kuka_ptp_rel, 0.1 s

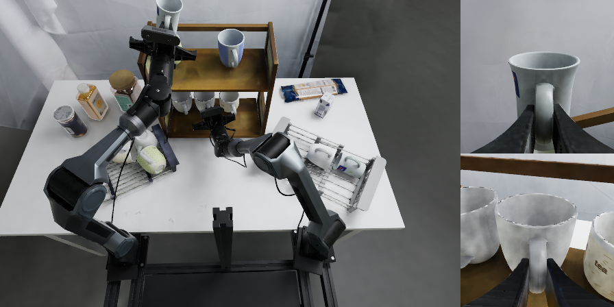R joints 61 137 -78 41 -45 -25, 491 40 86, 93 27 -25, 28 -96 -1, 13. L joints -37 92 -86 -76 -34 94, 468 129 459, 99 -1 12, 2 -96 -29, 13. Camera -162 -22 900, 49 -2 -87, -2 -100 0

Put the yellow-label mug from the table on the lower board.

R: PTP_REL {A1 0.02, A2 0.22, A3 -0.09, A4 0.01, A5 -0.24, A6 -0.01}
R: GRIP(0.0)
L: PTP_REL {A1 -1.21, A2 1.39, A3 -1.29, A4 -0.74, A5 -1.71, A6 -0.48}
L: GRIP(0.0)
